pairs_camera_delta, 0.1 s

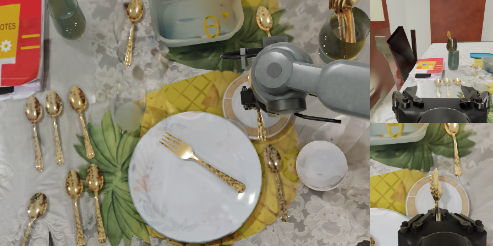R 147 -37 1180, -2 12 99, 100 -8 3, 10. L -273 197 999, -14 -85 50, 99 -14 5, 89. Camera 1174, 0 -26 -97

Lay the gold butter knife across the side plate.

R: position x=+2 y=+4 z=+10 rotation rx=-0.1 ry=+0.0 rz=-0.8 grip=-10
